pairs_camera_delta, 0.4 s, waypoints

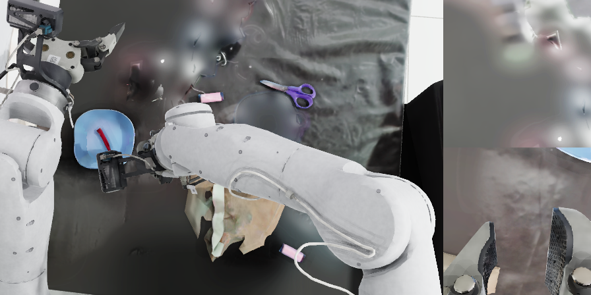R -133 26 1060, -37 16 91, -20 -98 9, 30. L -215 -209 850, 25 -88 41, 97 26 -3, 121. Camera 1129, 0 -19 -98

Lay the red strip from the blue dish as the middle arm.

R: position x=-44 y=-19 z=+11 rotation rx=+1.3 ry=+0.0 rz=+24.9 grip=-1
